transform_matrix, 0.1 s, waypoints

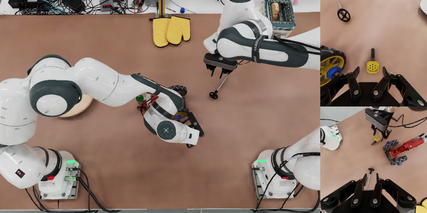R 375 -237 245, -21 0 -98, 35 93 -8, 35. L 145 -119 31, 16 -35 -92, -90 -44 1, 80. Camera -84 15 1045, 36 1 -93, -1 -100 -1
right matrix: -0.913 0.352 -0.206 0.375 0.360 0.933 -0.005 -0.237 0.191 -0.078 -0.979 0.245; gripper: 0.035
left matrix: 0.407 -0.899 0.160 0.145 -0.829 -0.438 -0.348 -0.119 0.383 0.009 -0.924 0.031; gripper: 0.080

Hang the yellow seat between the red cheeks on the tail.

right matrix: -0.912 0.353 -0.210 0.374 0.362 0.932 -0.002 -0.238 0.195 -0.078 -0.978 0.244; gripper: 0.036
left matrix: 0.407 -0.898 0.165 0.143 -0.830 -0.439 -0.343 -0.128 0.381 0.002 -0.925 0.017
